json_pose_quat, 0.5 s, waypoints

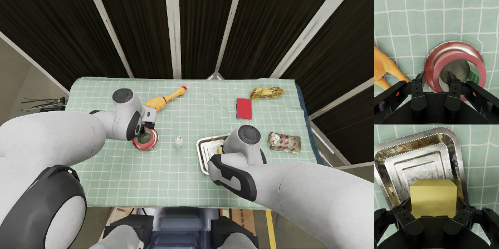R 402 -187 47, 0 1 -100, -100 -1 0, 85. L 513 226 43, 0 0 -100, -100 -2 0, 44. Camera 228 -4 853, 37 1 -93, 6 -100 1
{"right": {"position": [0.402, -0.187, 0.047], "rotation": [0.004, -0.711, 0.703, 0.002], "gripper": 0.085}, "left": {"position": [0.513, 0.226, 0.043], "rotation": [0.000, -0.713, 0.701, 0.001], "gripper": 0.044}}

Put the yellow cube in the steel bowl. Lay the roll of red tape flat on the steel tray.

{"right": {"position": [0.404, -0.190, 0.044], "rotation": [0.001, -0.713, 0.701, -0.001]}, "left": {"position": [0.513, 0.226, 0.040], "rotation": [0.001, -0.713, 0.702, 0.002]}}
